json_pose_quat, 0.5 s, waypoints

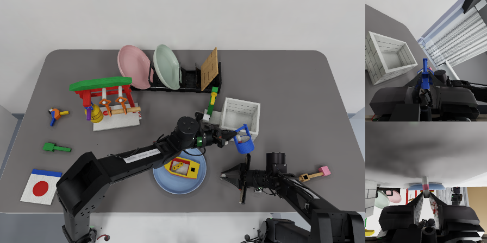R 200 -165 47, 21 84 -49, -97 25 2, 15. L 308 -178 176, 26 -94 -22, -56 -33 76, 14. Camera -3 -9 880, 45 -1 -89, 0 -100 1
{"right": {"position": [0.200, -0.165, 0.047], "rotation": [0.394, -0.525, 0.687, 0.313], "gripper": 0.015}, "left": {"position": [0.308, -0.178, 0.176], "rotation": [0.557, 0.765, -0.159, 0.283], "gripper": 0.014}}

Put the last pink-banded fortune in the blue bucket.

{"right": {"position": [0.172, -0.161, 0.112], "rotation": [0.445, -0.547, 0.652, 0.279], "gripper": 0.000}, "left": {"gripper": 0.000}}
